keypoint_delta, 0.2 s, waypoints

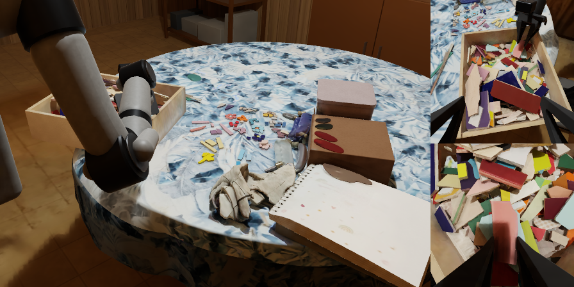R -227 523 967, -44 71 55, 85 12 52, 26. L -411 354 1143, 71 61 -36, -45 1 -89, 89. Camera 605, 1 53 85, 100 -1 0

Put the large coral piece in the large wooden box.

R498500500492500496512501508 L500500500500500500500500500
